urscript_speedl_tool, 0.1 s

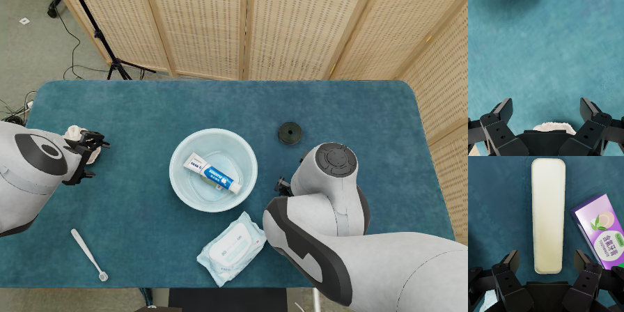R 172 762 163, 0 100 0, 87 0 -49, 70. L -386 740 279, 23 94 23, -47 32 -82, 85. Camera 856, 0 93 36, 100 0 0

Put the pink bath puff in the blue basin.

speedl(in_tool([0.000, 0.000, 0.000, 0.00, 0.00, 0.00]), a=5) # right
rq_move(44) # right
speedl(in_tool([-0.128, 0.062, -0.032, 0.19, 0.06, 0.00]), a=5) # left
rq_move(0) # left
